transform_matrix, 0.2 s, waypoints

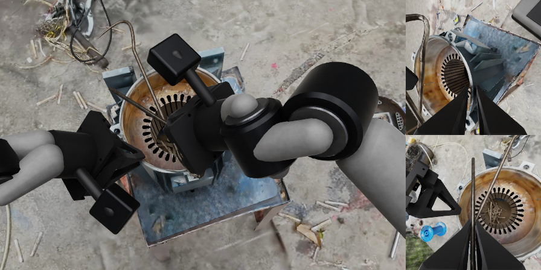R 490 74 258, 21 56 -80, 66 -68 -30, 8. L 466 133 207, 11 -59 -80, -59 60 -53, 13. Camera 351 51 713, 28 -4 -96, -5 -100 2
right matrix: 0.718 0.663 0.211 0.490 0.467 -0.684 0.560 0.074 0.516 -0.304 -0.801 0.258; gripper: 0.008
left matrix: -0.798 -0.592 0.113 0.466 -0.533 0.605 -0.592 0.133 0.282 -0.533 -0.798 0.207; gripper: 0.013

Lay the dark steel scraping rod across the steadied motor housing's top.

right matrix: 0.718 0.662 0.214 0.491 0.464 -0.685 0.562 0.075 0.519 -0.304 -0.799 0.258; gripper: 0.000
left matrix: -0.793 -0.597 0.119 0.466 -0.540 0.599 -0.591 0.132 0.282 -0.533 -0.798 0.205; gripper: 0.000
